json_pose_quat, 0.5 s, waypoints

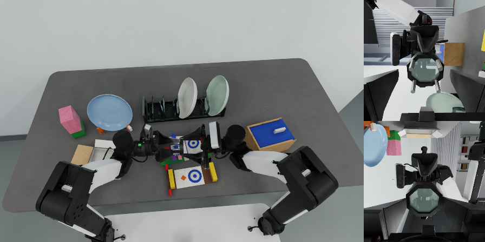R 252 2 198, 3 100 -1, -100 3 -1, 58. L 254 28 199, -2 -100 0, -1 0 -100, 79. Camera -85 25 878, 55 -3 -83, -6 -100 -1
{"right": {"position": [0.252, 0.002, 0.198], "rotation": [0.508, -0.495, 0.507, 0.489], "gripper": 0.058}, "left": {"position": [0.254, 0.028, 0.199], "rotation": [0.010, -0.006, -0.706, 0.708], "gripper": 0.079}}

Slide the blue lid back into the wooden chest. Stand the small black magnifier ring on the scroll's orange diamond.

{"right": {"position": [0.247, -0.021, 0.193], "rotation": [0.485, -0.522, 0.526, 0.464], "gripper": 0.043}, "left": {"position": [0.254, 0.086, 0.192], "rotation": [-0.084, -0.010, -0.767, 0.636], "gripper": 0.080}}
